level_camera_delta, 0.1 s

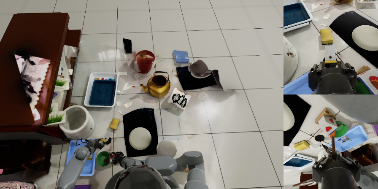R -227 1316 227, -63 67 40, -63 -13 -77, 12. L -321 1450 353, 27 82 50, 88 0 -47, 43. Camera 1542, 0 88 48, 100 0 0

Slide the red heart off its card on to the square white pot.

R500500500500500500488 L499502501500500500489
